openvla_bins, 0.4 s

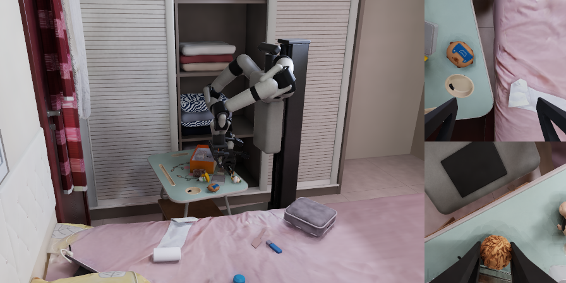R 99 161 1987, 15 93 32, -13 34 -93, 28. L 27 91 1699, -1 94 34, 21 33 -92, 79. Camera 851, 0 -94 -34

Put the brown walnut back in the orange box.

128 116 123 127 127 127 0 128 128 128 128 128 128 226
